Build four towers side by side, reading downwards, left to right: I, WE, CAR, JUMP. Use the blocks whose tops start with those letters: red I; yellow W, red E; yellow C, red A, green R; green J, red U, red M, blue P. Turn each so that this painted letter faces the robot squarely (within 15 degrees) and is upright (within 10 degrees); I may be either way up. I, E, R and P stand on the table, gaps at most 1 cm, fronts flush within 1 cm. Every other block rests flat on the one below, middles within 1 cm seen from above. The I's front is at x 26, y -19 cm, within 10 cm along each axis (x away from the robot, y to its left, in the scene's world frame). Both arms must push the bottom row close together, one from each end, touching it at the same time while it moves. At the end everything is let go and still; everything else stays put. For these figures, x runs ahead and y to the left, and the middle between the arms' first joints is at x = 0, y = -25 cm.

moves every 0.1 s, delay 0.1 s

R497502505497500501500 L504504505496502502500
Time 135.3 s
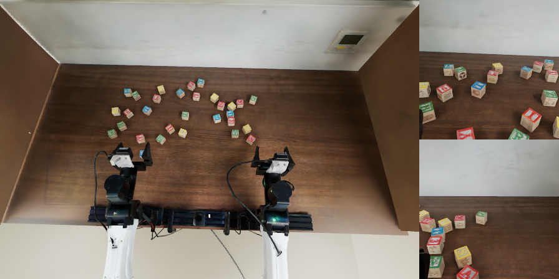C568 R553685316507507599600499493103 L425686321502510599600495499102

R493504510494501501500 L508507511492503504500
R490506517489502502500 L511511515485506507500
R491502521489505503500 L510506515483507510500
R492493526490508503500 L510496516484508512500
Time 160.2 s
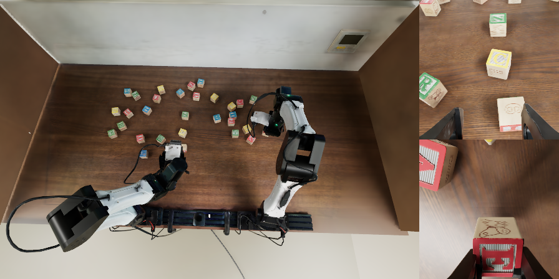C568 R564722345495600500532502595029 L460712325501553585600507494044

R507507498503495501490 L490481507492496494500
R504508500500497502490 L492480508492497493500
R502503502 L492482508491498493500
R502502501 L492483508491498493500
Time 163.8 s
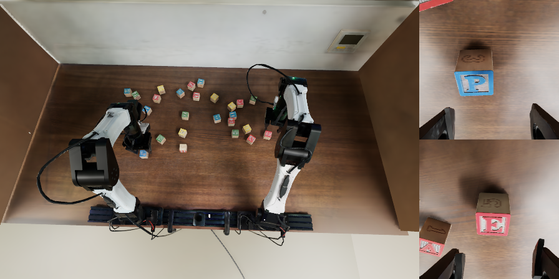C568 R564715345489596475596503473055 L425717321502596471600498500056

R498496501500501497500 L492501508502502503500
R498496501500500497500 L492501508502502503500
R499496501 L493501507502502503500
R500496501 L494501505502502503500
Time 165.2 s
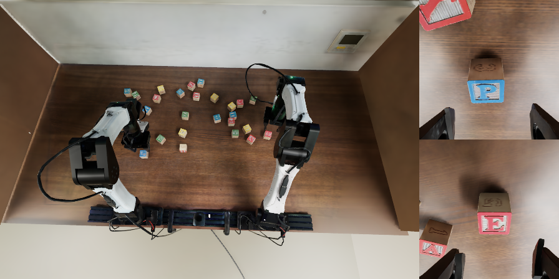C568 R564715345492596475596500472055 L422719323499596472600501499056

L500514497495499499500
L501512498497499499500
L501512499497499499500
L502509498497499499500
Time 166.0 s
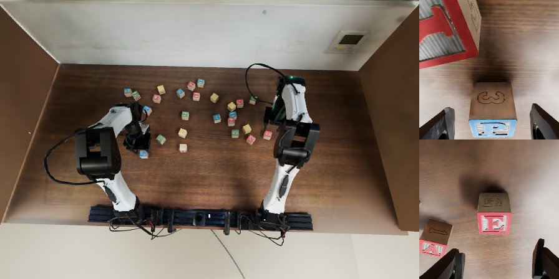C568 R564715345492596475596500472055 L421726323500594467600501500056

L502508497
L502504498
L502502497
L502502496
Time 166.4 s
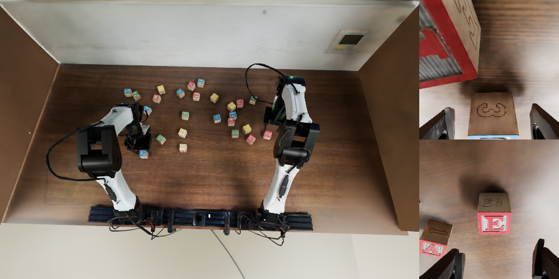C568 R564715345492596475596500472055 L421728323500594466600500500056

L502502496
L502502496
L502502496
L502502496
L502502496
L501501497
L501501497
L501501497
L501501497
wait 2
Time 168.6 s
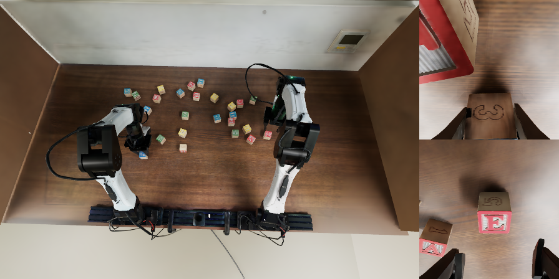C568 R564715345492596475596500472055 L421728321500593462600500500030

L500451508516500501490
L512451502519500501490
L523460492518500501490
L536476487516499500490
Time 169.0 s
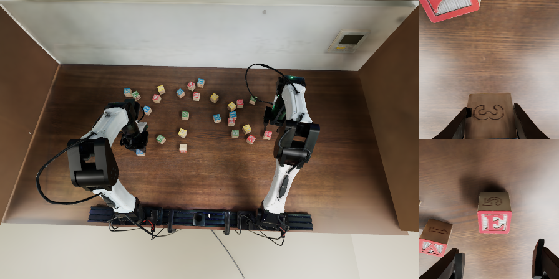C568 R564715345492596475596500472055 L424714321499597477600501498030

L542486490516498500490
L543491493517497499490
L529493495512495499490
L528494496512494499490
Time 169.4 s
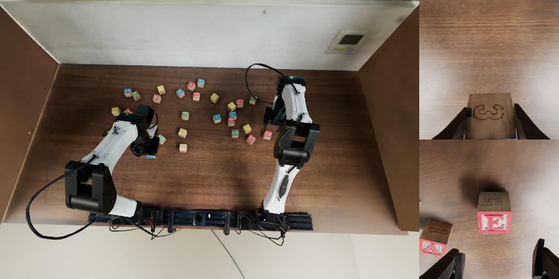C568 R564715345492596475596500472055 L437711317499600492600501495030

L533496498513495500490
L541496496515496500490
L526495498512495500490
L523496499513493501490
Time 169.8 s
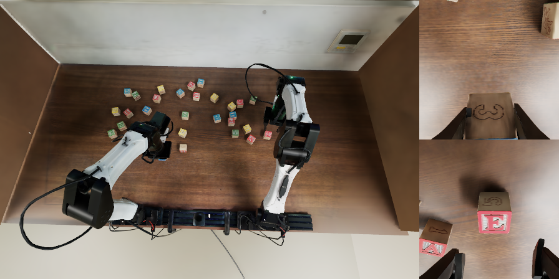C568 R564715345492596475596500472055 L450712315501600502600499494030

L527497501515494502490
L536497500517495502490
L522496501513494502490
L520497502514493501490
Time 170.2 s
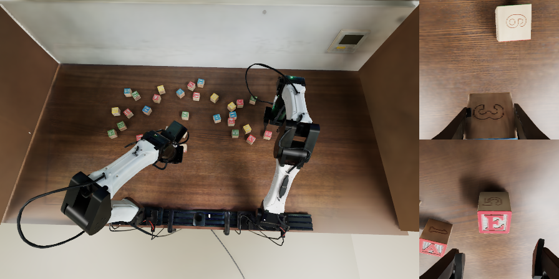C568 R564715345492596475596500472055 L461713313501599514600500493030

L525498504517493501490
L535498503518495501490
L520498504514494502490
L519501505513493502490
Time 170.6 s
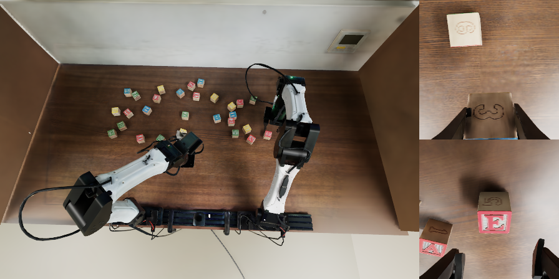C568 R564715345492596475596500472055 L472713312502596527600499493030

L526500507516494502490
L536501506518495501490
L523497508515494501490
L526493512516494499490
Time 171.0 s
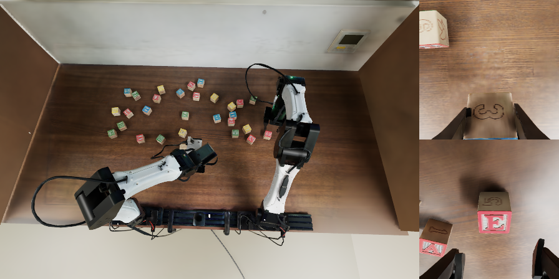C568 R564715345492596475596500472055 L481717310500593537600503493030

L534491515519494498490
L545492513521496498490
L530491511517496498490
L527489513517495497490
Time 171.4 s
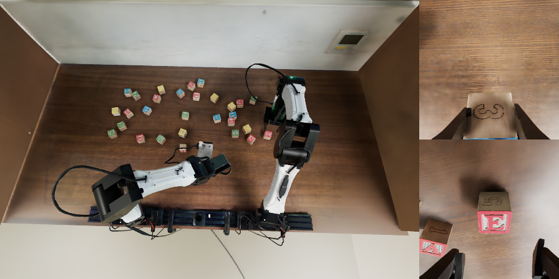C568 R564715345492596475596500472055 L492720310500588548600504493030

L528488514518495497490
L532490513518496497490
L527491511516497497490
L520488511514496497490
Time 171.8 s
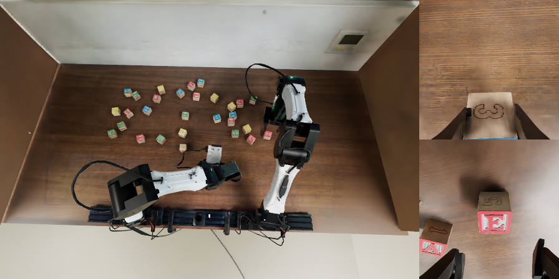C568 R564715345492596475596500472055 L500721311500582558600504494030

L518487511513497497490
L517488511512497497490
L516489510511497497490
L515489509510497497490
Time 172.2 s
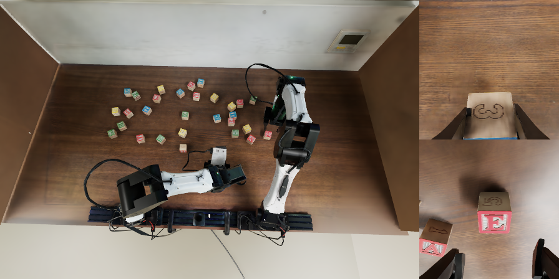C568 R564715345492596475596500472055 L504722312499578563600505495030

L516488509510498496490
L516488509510498496490
L516488508510498496490
L513488508508498497490
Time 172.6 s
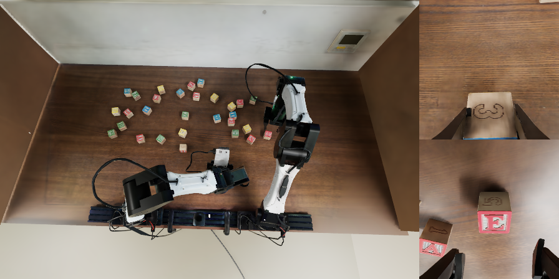C568 R564715345492596475596500472055 L506722313499575566600505495030

L510487507507498497490
L508487507507498496490
L507487506506498497490
L507488506506498497490
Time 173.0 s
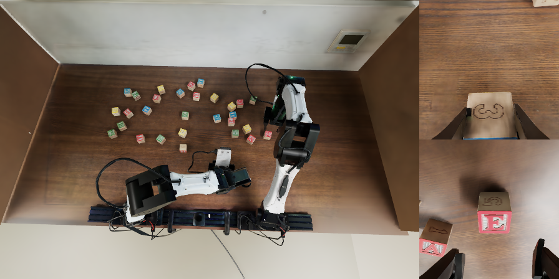C568 R564715345492596475596500472055 L508722313500574567600505496030

L506488505506498497490
L505491504505498498490
L503493503503499498490
L503496502
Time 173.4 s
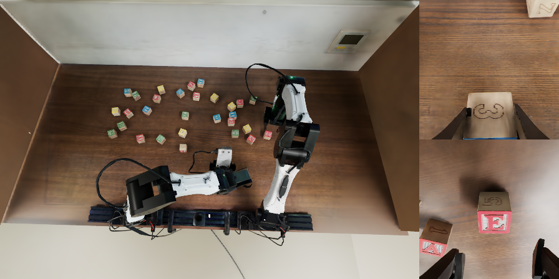C568 R564715345492596475596500472055 L509720314500571570600503497030

L501498501
hold
hold
R500506500499500500500 L500500508506500499490
R500512499497500500500 L500501515512500500490
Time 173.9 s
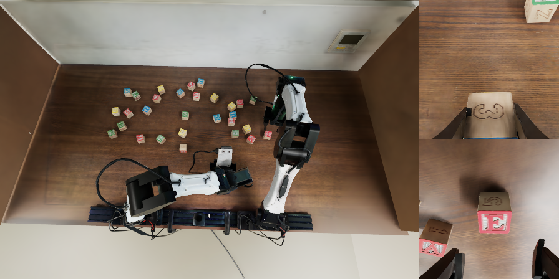C568 R564715345492596475596500472055 L511718316502569572600499498030

R500518498496500500500 L493505520516500504490
R499524497495499501500 L483513520517500509490
R499531497493499501500 L479515520517500512490
R499536497492499501500 L478514521517500513490
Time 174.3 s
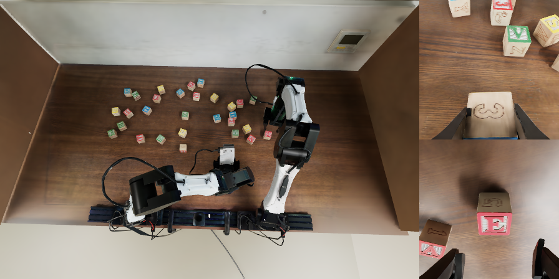C568 R563716345492596474596500472055 L515717322508553584599489497030

R499536497492499501500 L477513523517499514490
R499532497493499501500 L476514522516499516490
R499526497494499501500 L477514514509499517490
R499523497495500501500 L478515506503499518490
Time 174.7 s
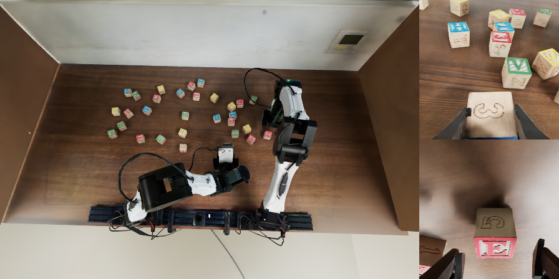C568 R563722345491595470596500472055 L514718329507536593599490497030

R499520497495499501500 L483511502500500513490
R499518497495499501500 L486510501499500509490
R499517497496499501500 L486511501499500508490
R500516498496499500500 L487511501498500508490
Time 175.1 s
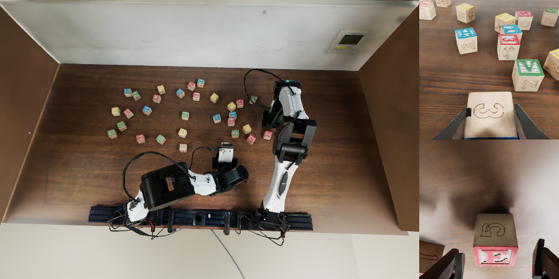C568 R563724345491595469596500472055 L512718329504534594600496497030

R500515498496499500500 L490514501498500506490
R500513498497500500500 L494516500499500504490
R500507500 L496516499499500503490
L498513499
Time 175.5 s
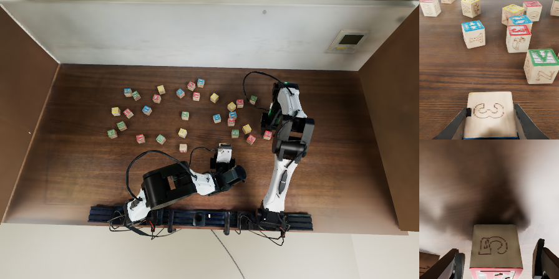C568 R563727344491594467596499472055 L510723329502535593600501497030

L499509500
L500509500
L499508500
L499507500
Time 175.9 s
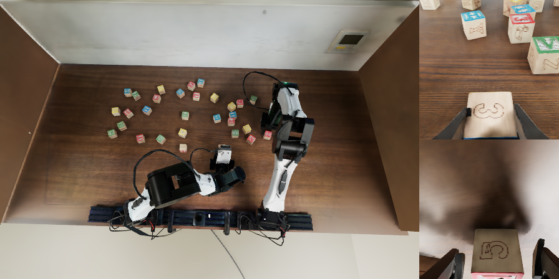C568 R563727344491594467596499472055 L510726329502536593600502497030

L500507500
L499505500
L499504500
L500504499
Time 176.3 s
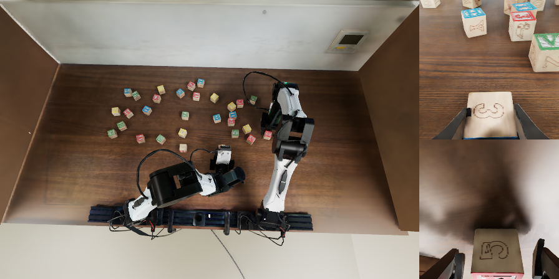C568 R563728344491594467596499472055 L510726329502535594600501498030

L500504499
L500504499
L500504499
L500504499
L500504499
L500504499
L500504499
L500504499
L500504499
L500504499
R500499501500500500464 L500504499499501501515
R500500501500500500464 L500504499499501501515
R500500501500500500483 L500502499499501500510
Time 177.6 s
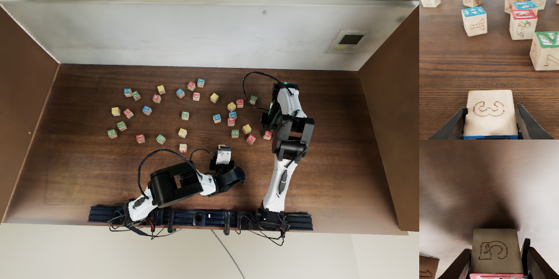C568 R563728344491594466596499472030 L509728329501535594600503498043

R500500501500500500491 L501496501
R500500501500500500491 L502496500
R500500501500500500491 L502496500
L502485501
L502474501
L502461501501500497500
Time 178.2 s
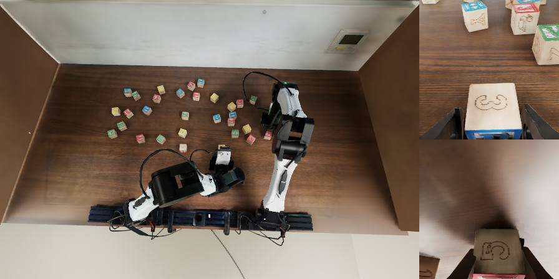C568 R563728344491594466596499472030 L508728329501538593600506497044

L504450502503500493500
L505439501505499491500
L504436498505498493500
L504449498504498494500
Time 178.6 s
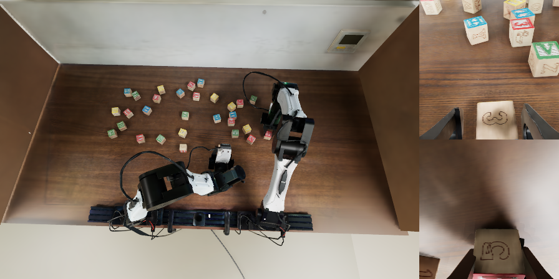C568 R563728344491594467596499472030 L508718328501539592600507495044

L494456499501499493500
L485460499497500493500
R500490500501500500490 L476464500491503495500
R501480499503500500490 L471471503486504497500
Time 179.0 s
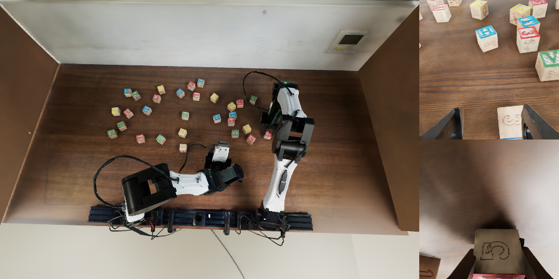C568 R563727344491594466596499472030 L502711326502546589599510493044

R501467501507500500490 L471479505482505498500
R501454503511500499490 L474483504481507499500
R501454504511500499490 L486485503487507497500
R493457494513499499490 L488487503488508498500
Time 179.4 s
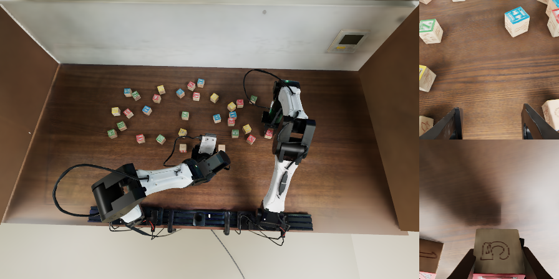C568 R563719344492595470596500472030 L490709329501564577599511489044

R484464483513498499490 L482489503486509501500
R484472481510498499490 L485487504489507501500
R476477480512498499490 L490482506491507498512
R471485480514499499490 L492481506492508498512
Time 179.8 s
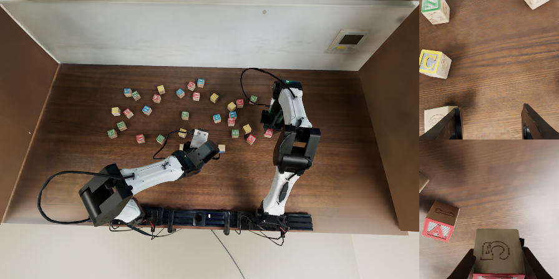C568 R558712341495598482597501476030 L481713328500578563597516481050

R464485473513499499490 L490478511492507498506
R474485480510500500490 L499474512497506496500
R474488482511501500490 L500474513497507496500
R471494482513501499490 L495475512495507498500
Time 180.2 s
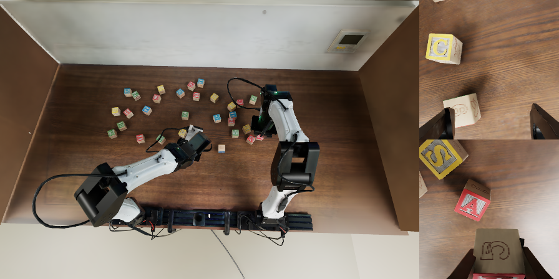C568 R548709336497600495598502480030 L475714328499586551595516475056

R464494477514501499490 L490475515493507499500
R474492482510502499490 L497475515498506497500
R477494483511503499490 L497478515498507497500
R474498483512502499490 L493483512495507499500
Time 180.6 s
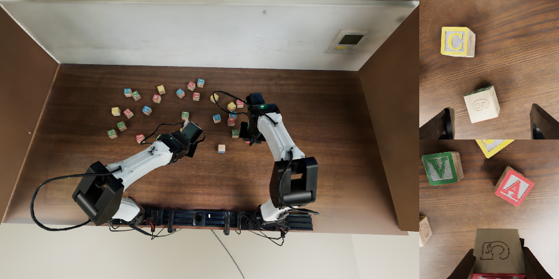C568 R536708332498600507599503484030 L470713329499592540594515469056

R467498478514501498490 L488484515492507500500
R477496483511502499490 L495485515496506500500
R479498484511504499490 L495486515496507500500
R476500485513504498490 L491487514494508501500
